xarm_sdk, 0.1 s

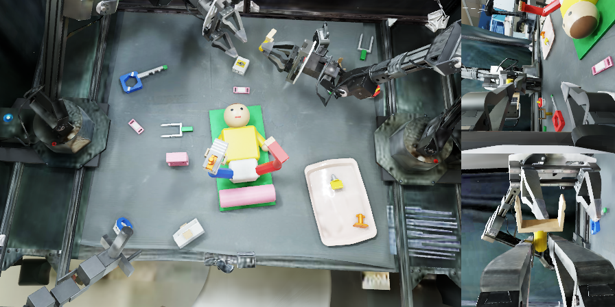R 196 -47 174, 40 91 6, 1 6 -100, 11. L 221 19 137, -65 -73 -20, 1 26 -97, 65. Camera -292 25 909, 28 0 -96, 5 -100 1
right.set_servo_cartesian([196.0, -46.8, 174.3, -86.4, 1.0, -23.7])
right.set_gripper_position(133)
left.set_servo_cartesian([221.2, 19.4, 136.8, -101.7, -9.2, 140.3])
left.set_gripper_position(779)

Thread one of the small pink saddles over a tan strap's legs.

right.set_servo_cartesian([202.2, -81.1, 179.7, -87.4, 1.2, -26.5])
right.set_gripper_position(0)
left.set_servo_cartesian([212.9, 13.0, 145.7, -105.2, -10.1, 138.5])
